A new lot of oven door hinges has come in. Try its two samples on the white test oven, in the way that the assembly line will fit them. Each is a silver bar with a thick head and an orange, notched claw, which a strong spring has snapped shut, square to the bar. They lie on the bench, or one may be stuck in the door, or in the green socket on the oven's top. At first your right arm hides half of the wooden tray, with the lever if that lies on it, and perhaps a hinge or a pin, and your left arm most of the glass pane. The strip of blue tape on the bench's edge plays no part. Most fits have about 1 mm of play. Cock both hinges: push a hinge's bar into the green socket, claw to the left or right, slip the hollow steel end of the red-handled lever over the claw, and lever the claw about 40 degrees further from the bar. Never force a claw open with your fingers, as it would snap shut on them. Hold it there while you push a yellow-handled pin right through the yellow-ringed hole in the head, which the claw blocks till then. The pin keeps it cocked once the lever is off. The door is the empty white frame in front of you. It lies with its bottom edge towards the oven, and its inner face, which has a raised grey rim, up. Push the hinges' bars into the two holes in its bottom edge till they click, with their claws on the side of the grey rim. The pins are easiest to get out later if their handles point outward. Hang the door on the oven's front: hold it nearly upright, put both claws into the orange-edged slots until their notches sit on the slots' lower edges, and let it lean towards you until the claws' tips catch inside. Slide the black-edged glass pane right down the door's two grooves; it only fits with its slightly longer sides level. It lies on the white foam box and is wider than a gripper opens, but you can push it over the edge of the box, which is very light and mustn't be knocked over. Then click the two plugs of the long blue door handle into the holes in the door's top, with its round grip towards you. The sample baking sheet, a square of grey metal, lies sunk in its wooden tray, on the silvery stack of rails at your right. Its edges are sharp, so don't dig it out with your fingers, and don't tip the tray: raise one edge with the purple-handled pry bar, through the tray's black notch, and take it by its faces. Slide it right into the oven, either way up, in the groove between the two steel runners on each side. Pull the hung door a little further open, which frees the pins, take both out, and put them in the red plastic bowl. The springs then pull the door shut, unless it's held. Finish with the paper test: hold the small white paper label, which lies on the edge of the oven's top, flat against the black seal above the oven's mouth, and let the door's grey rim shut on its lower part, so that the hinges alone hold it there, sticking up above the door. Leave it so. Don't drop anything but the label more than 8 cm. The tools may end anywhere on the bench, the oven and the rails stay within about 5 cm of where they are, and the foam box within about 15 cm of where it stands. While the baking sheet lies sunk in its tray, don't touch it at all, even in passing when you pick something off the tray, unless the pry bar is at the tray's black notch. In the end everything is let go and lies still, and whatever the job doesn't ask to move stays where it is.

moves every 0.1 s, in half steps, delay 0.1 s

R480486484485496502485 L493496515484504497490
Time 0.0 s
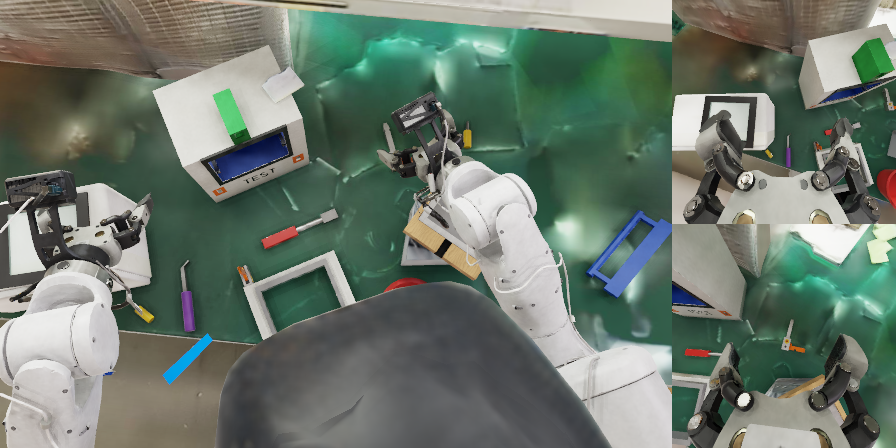C578 R531713330462559571587497549121e589706225 L416680290484561577598501520120e405682182

R461470470468490503485 L489494530469508493489
R456456472467490505478 L483478537466508494483e401370571
R463460476468494503486e537468612 L477478529466508496488e406346555
R473472473465496500482e622416643 L476478518465506498483
R490482476467496492488 L481478513463504497489
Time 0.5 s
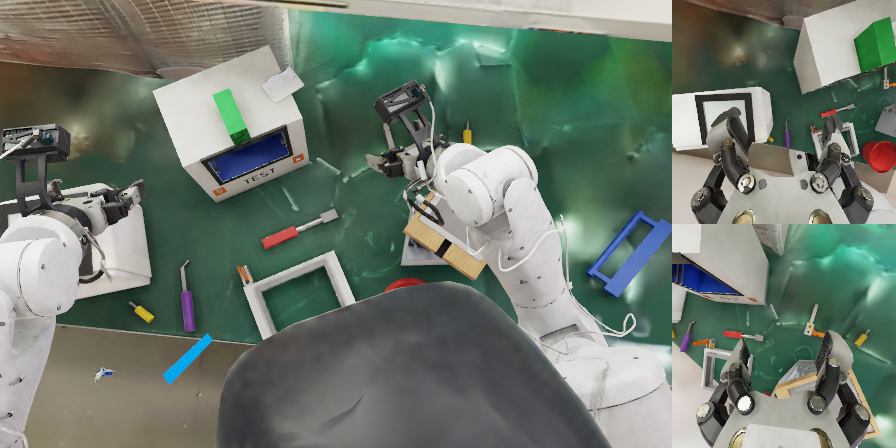C578 R522707322456576548584516552093e590702240 L416679295495582558599497511099e393662194

R504490480467500490484 L489478507463504497484e474360546
R500490479464502493490e556400590 L487476502465504498489
R506492481464504493486e539408572 L489476497465504500484
R507492483466506494490 L498480493463506499489e518372545
R508494481466506494486 L503482490463506499483
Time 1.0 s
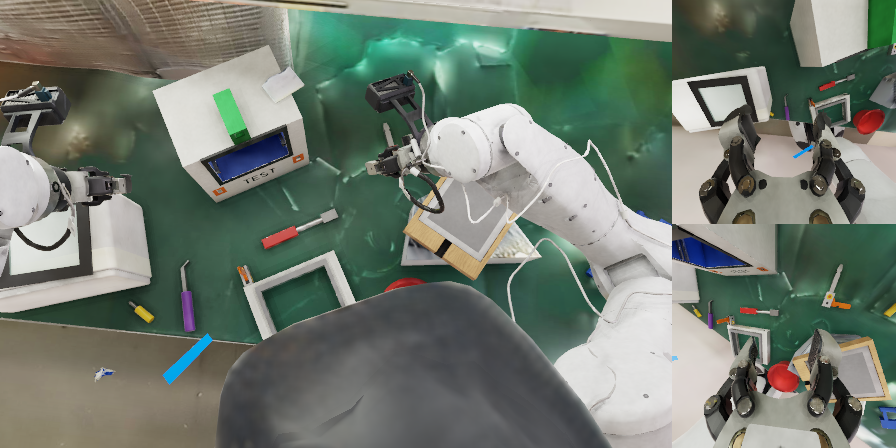C578 R521706314459589519585530543071e609679265 L416676295504596526600494506075e389631206

R506494479466508496490 L501484490464506502488
R508494480466510496486 L510492482464506502480
R509494478464512495490 L513498477462504501486
R508494480468514497485 L522514469468502501478e555430539
R506492481471514498489 L526530464474500503485
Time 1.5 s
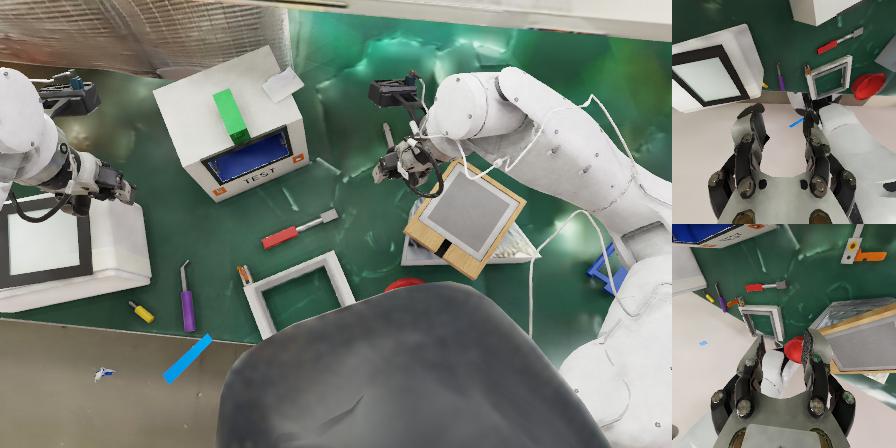C578 R522705306462592492589539524049e611666273 L422675289509599493600491503047e399606217

R502494486480510498494 L522528469482500499491
R502494488484510499490 L525538472492498498500
R499494483481512501491 L530550471499494496500e495494488
R499494483481514501494e521420513 L536560463500492494500e492496485
R500496492490510499500e521416515 L516536474
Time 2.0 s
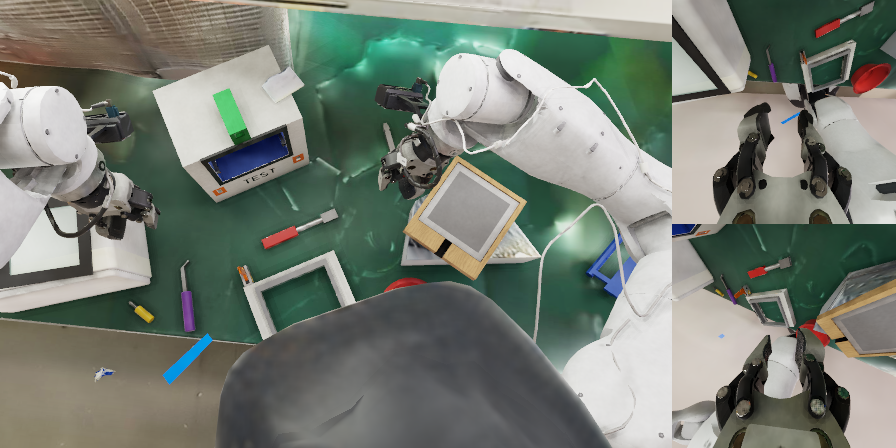C578 R520703300459588476590543506033e612658276 L430687281512598484599489508035e402603219

R503494497490514497500e519408512 L517540478501494498500
R495490490488518498500 L524552482505492497500
R493488488488520498500 L531566472506490495500
R498492493492512500500 L523544480503494497500
R492496491494512500500 L522546484501494498500
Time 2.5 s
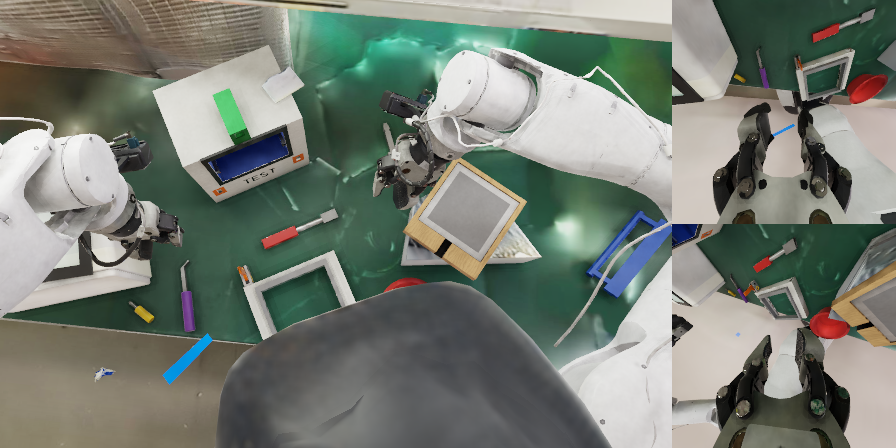C578 R519701297456586473590542489033e616641278 L435698277515598489598487513035e399606217

R479496485493518502500 L524558489502490499500
R477496480491520502500 L531570480502490499500
R487498488494514500500 L521546485502494499500
R483504488496514499500 L522544488500494500500
R472506483494520500500e494490505 L525556493501490502500
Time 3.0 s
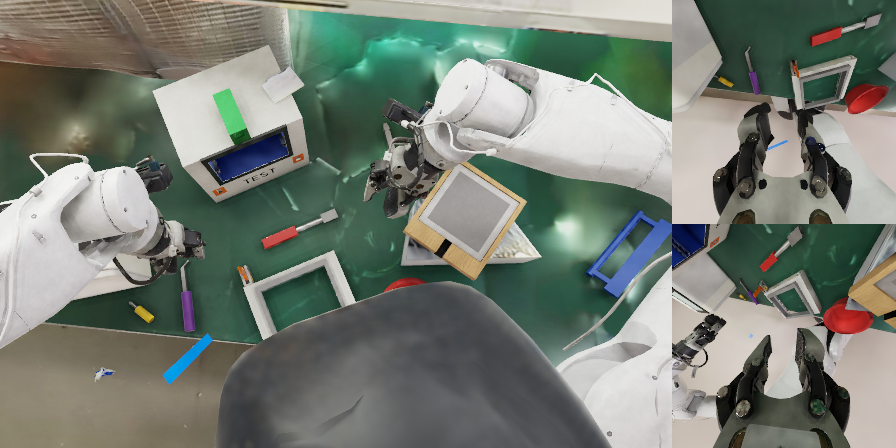C578 R514701294451583475586542472033e616637278 L440711275515599494597487521035e398612218

R465508477494522500500 L531570486499490502500
R477506485496512501500 L522548488498494501500
R475512480496512501500 L523548492499494504500
R466520481494520498500e481486513 L527558502500490506500
R461526471490520497500e476482518 L531570495498490508500
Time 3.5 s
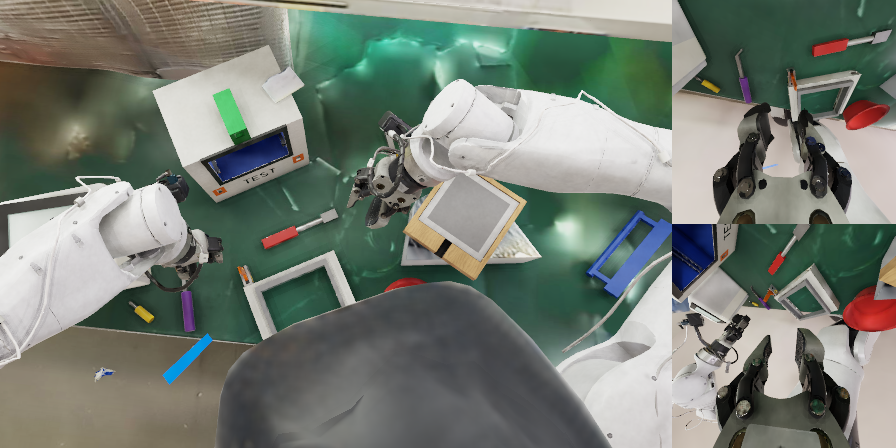C578 R507703291446582479580541457033e614637279 L445723274512599495595490528035e399619222

R478518483495512496500 L522548496498494506500
R476522482494512498500 L523548499498492506500
R466530481492520498500 L524558505501488511500
R463540470489520495500 L531570501498488512500
R478528477493510496500e472496517 L523548499498492508500
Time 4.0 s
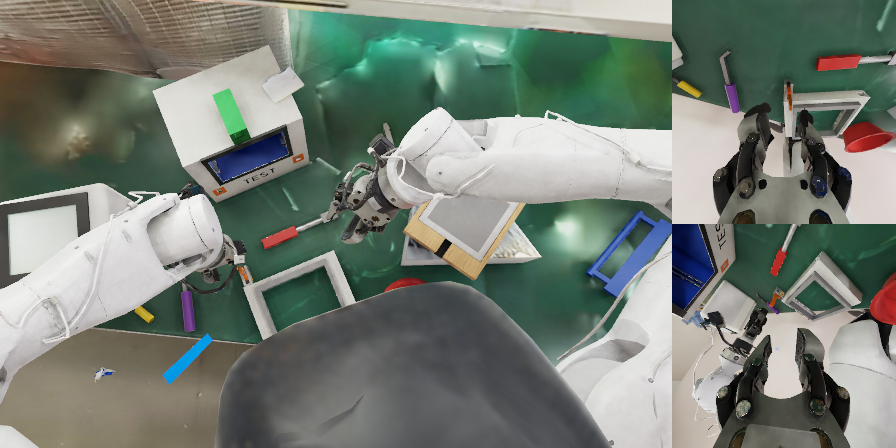C578 R498710286445582483571536439033e607636284 L451739275503600496592499538035e404628230

R473534477491512495500e468502517 L511520497
R465546479489520495500 Le516478515
R463552470487520494500 Le518468518
R466554469486518492500 L494498505
R463558470484520491500
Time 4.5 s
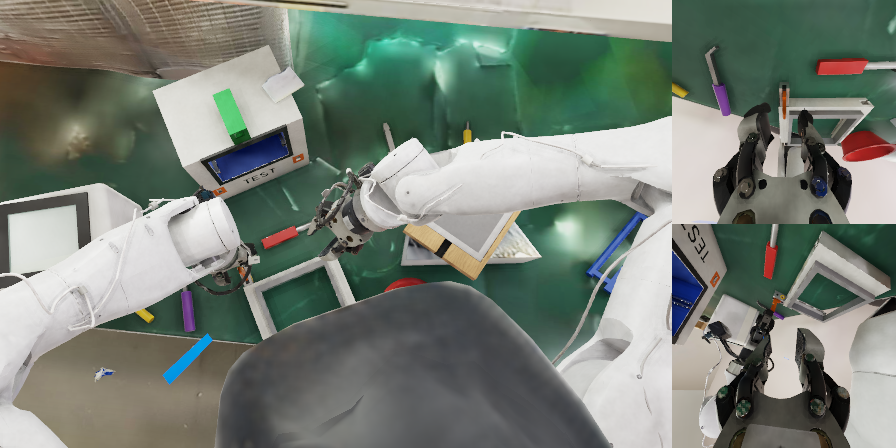C578 R490719281446583484563528427033e599639288 L453742274502600495592500540035e407629234

R464558473483520493500
R467558471483518493500 Le517476513
R467560471484518491500 Le521470515
R468556474486516492500 L494498505
R479536481491510495500e473536500
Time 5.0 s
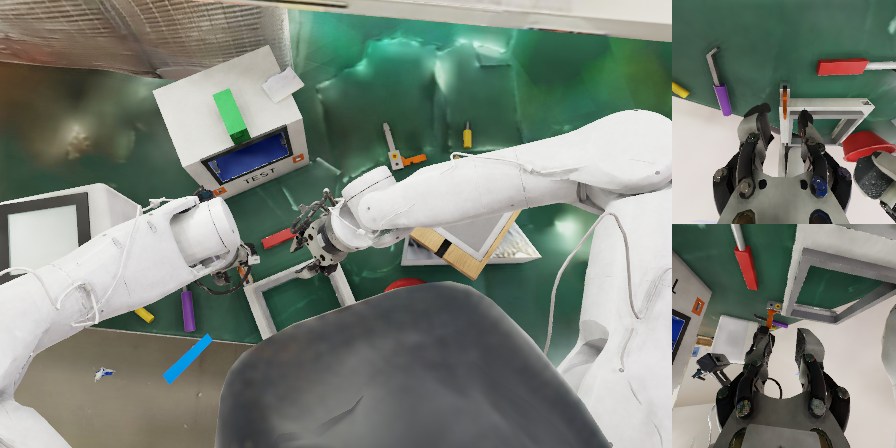C578 R481735274449584482549511413033e586648291 L453742275502600495592500539035e410626236

R483528487493508496500e482534497
R481528488492510498500 Le519476512
R481528486492510498500 Le523472515
R487524488493508496500 L495498503
R488518490495506496500
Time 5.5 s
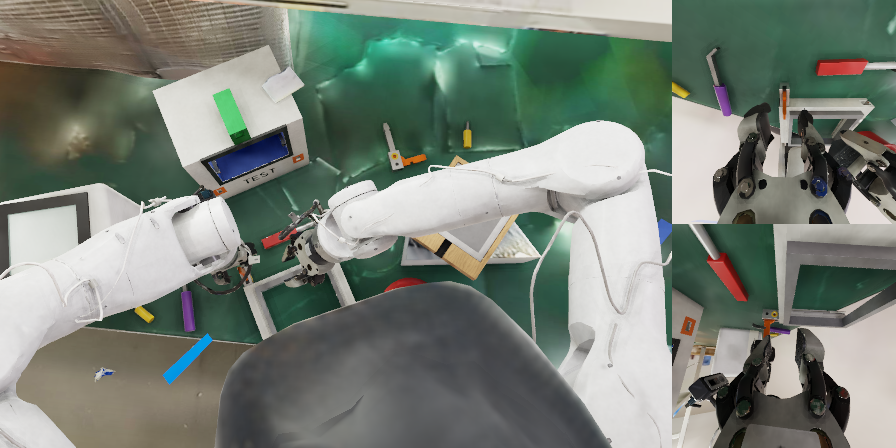C578 R477741271450585481542504409033e581654291 L453742275502600495592500539035e412623237

R489514495
R491512495496502499500
R493510496496504499500 Le519480512
R493510494 Le521480513
R492510493496504499500
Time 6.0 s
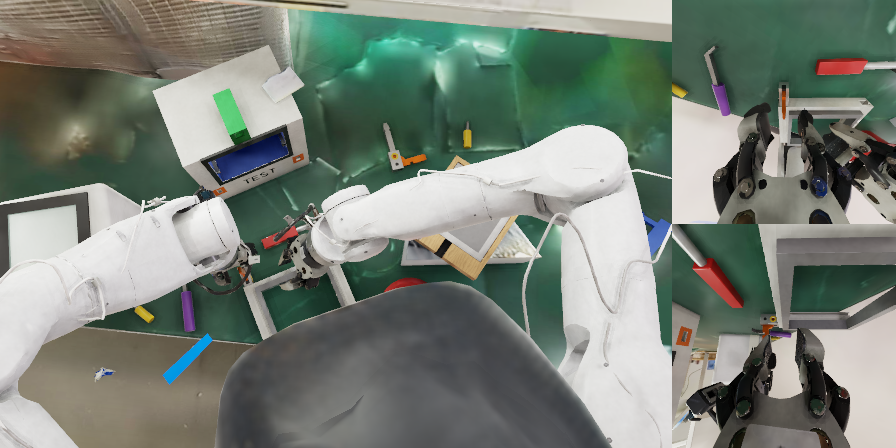C578 R475744270451585480540502408033e578656291 L453742274502600495592500540035e413622238

R493508496
R496504499
hold
hold
hold
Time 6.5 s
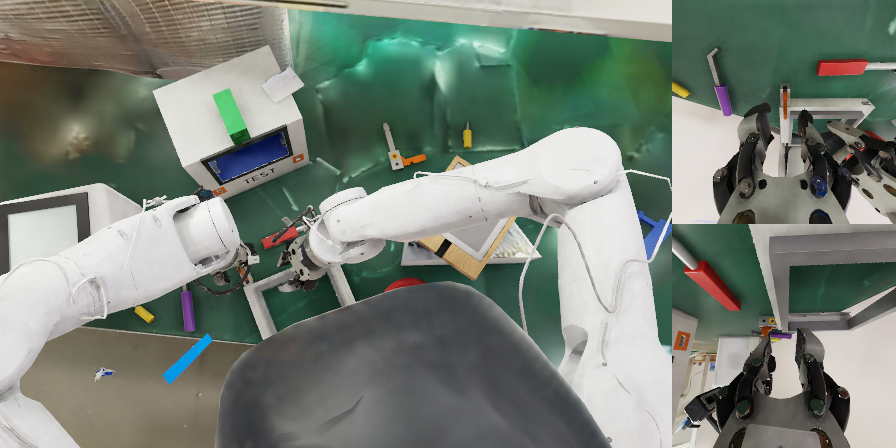C578 R475745269451585480538500408033e577658291 L453742274502600495592500540035e414621238

hold
hold
hold
R487518494 L502528499
R478532489 L502550499498502499500
R485528487 L502542492
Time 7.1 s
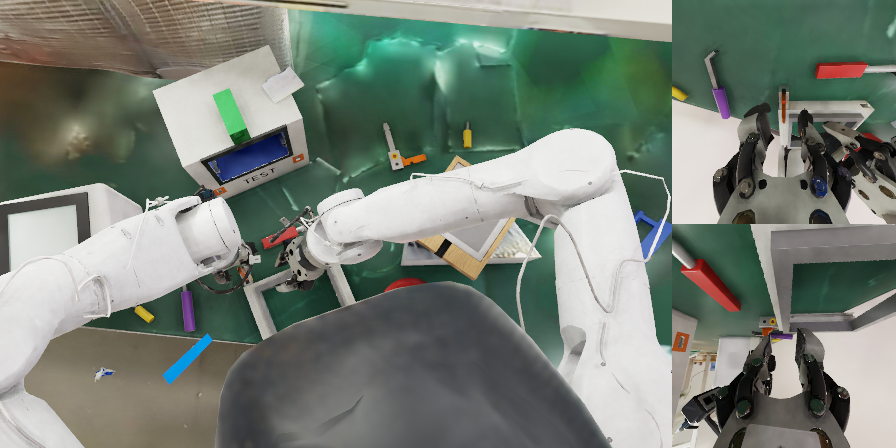C578 R472748269450584480538500408033e575659290 L453746275502600495592500539035e415623239

R490526491 L499536496
R487526494 L501536498
R488524492 L499536496
R493516496 L499522498
R499508498 L499518498
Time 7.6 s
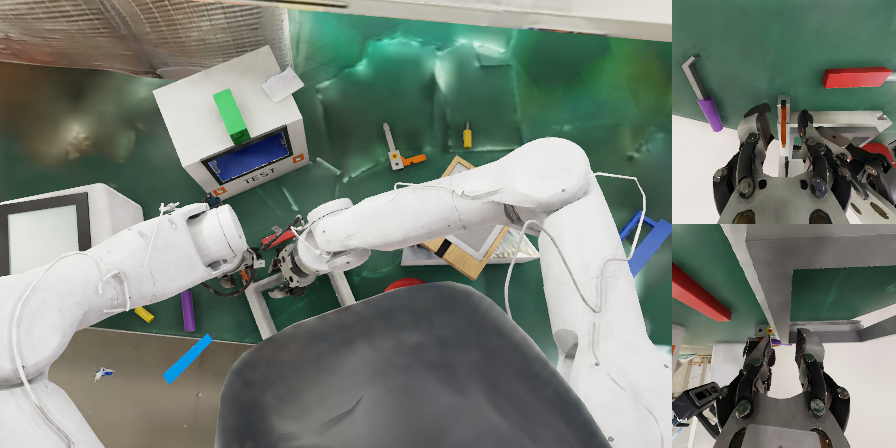C578 R469753267451585480538500408033e570662289 L453753274502600495592500539035e417629241

L501518498
L501520498
L500516500
L498514499
L499514498
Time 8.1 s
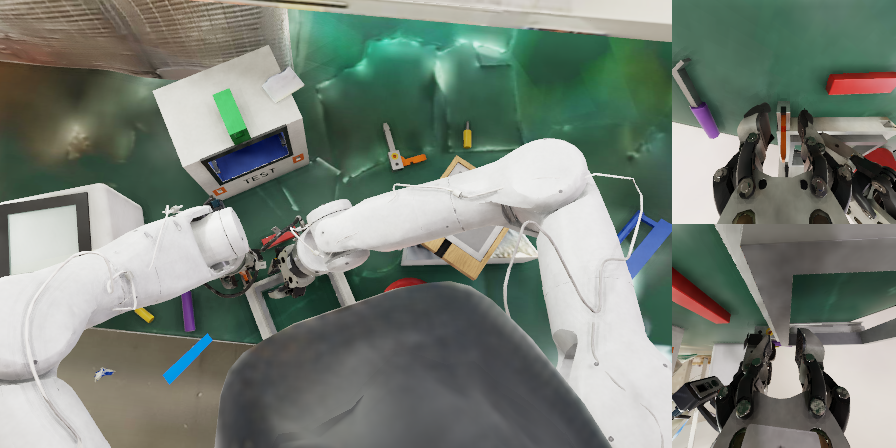C578 R469754267451585480538500408033e570663289 L454757274502600495592500539035e418632242

L499516498
L501512498
R500500500500500500467 L500506500500500500465
R500500500500500500467 L500504500500500500465
R500498500500500500480 L498502499500500500478
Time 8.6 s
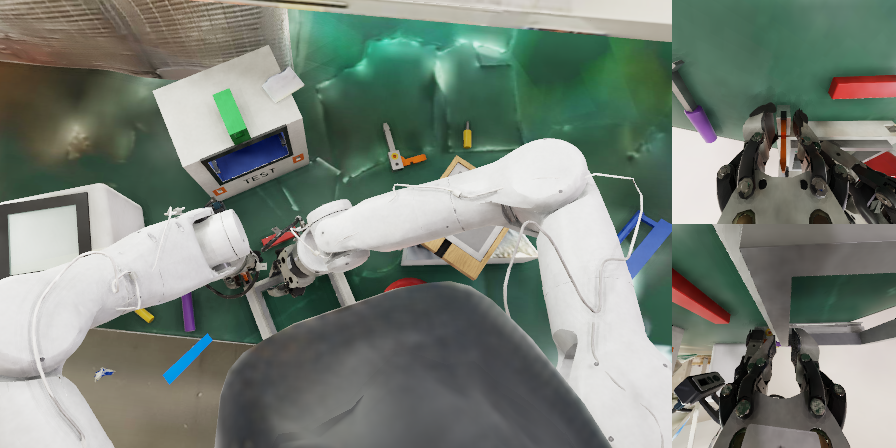C578 R469754267451585480538500408013e570663289 L453759274502600495592500539019e418633242

R500498500500500500488 L500502500500500500483
R500500500500500500488 L500502500500500500483
R500500500500500500488 L500502500500500500482
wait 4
R501500498 L499502504502500501490
R502500494 L497500510506500502490
R504500493 L498500514508502502490
R503500490 L497498518508500502490
R503500489 L494498521509500505490
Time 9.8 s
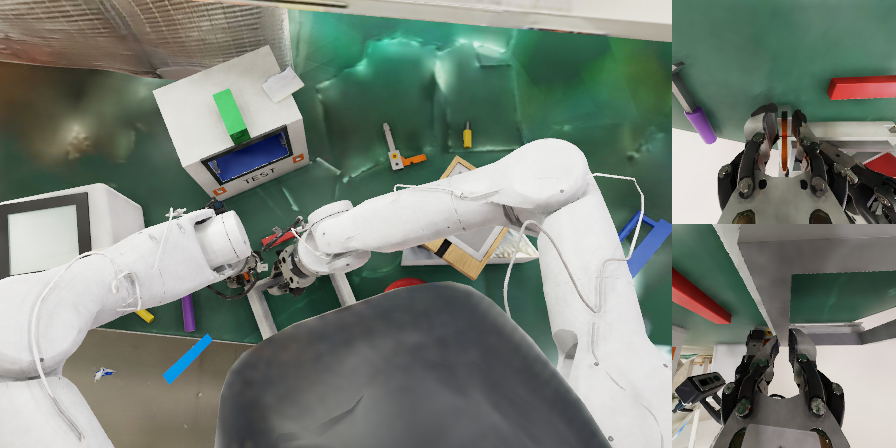C578 R469754267451585481537501407013e570663289 L454759274502600496592500538019e418633242

R503500484 L493498525509500505490
R503500482 L494496527511502503490
R504498478 L491496531513500504490
R504498478 L491496529511500503490
R503500476 L490496526508500502490
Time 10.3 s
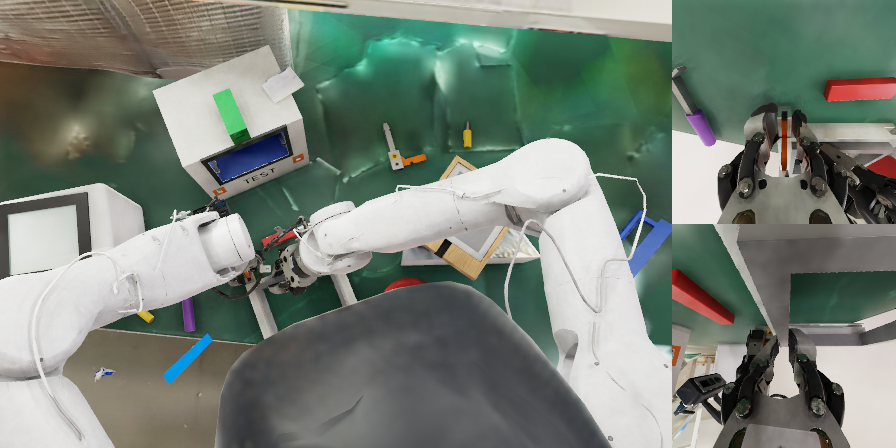C578 R470754268450585482536502407013e571663289 L454759275500600500593500538019e418634242

R501500475496496501490 L489496524508500502490
R501500475496496501490 L489496524508500502490
R501500475496496501490 L489496524508500502490
R501500475496494499490 L489496524508500502490
R501498475496494499490 L489496524508500502490
R501498475496496501490 L489496524508500502490
R501500475496496501490 L489496524508498502490
R499500475496494501490 L489496524508498502490
R499500475496494501490 L489496524506498502490
R499500475496494501490 L489496524506500502490
R499500475496496499490 L489496524508500502490
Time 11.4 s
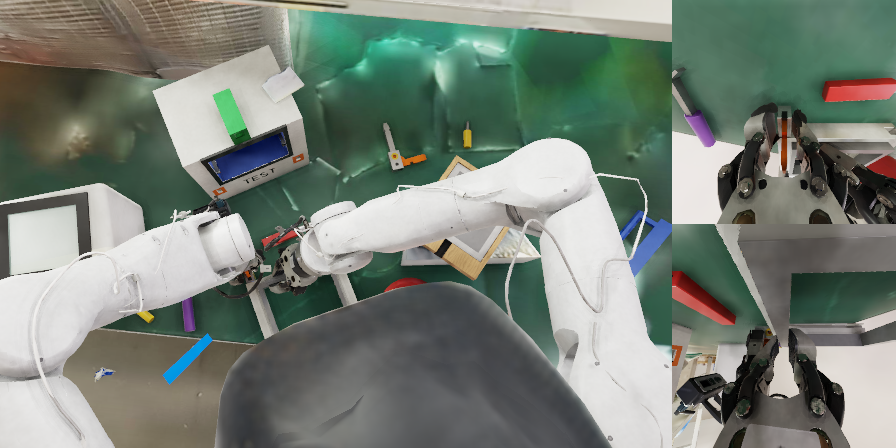C578 R470754268450585483536502407013e571663289 L454759276500600500593500537019e418634242

R500498473496496499490 L489496524507500504490
R500498473496494501490 L489496524507500504490
R500498473496494501490 L489496524508498502490
R500500473496494501490 L489496524508498502490
R499498475496494501490 L489496524508498502490
R500498473496494501490 L487496523508500502490
R500498473496494501490 L485496523510500503490
R500498471496494501490 L485496523510500503490
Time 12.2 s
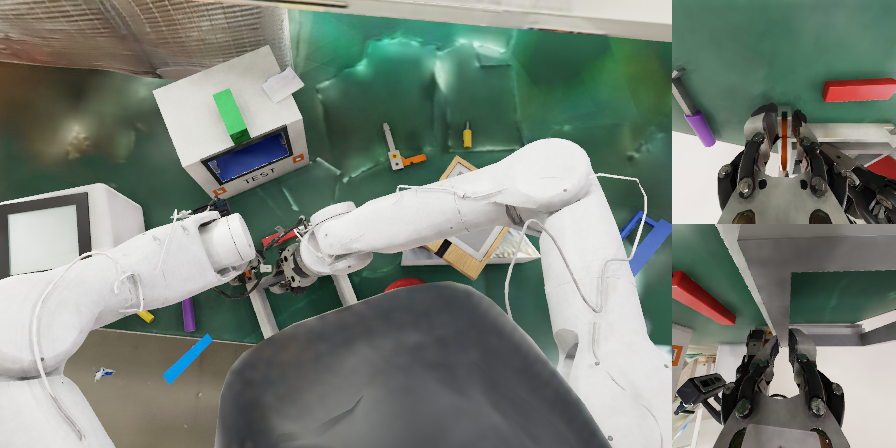C578 R470754268450585483536502407013e571663289 L454759276500600500593500537019e418634242

R500498471496494501490 L483496522509498505490
R500498471496494501490 L483496522509498505490
R501498469496494501490 L481496521509498505490
R501498469496494501490 L480496523509498505490
R501498469494494500490 L479496523509498505490
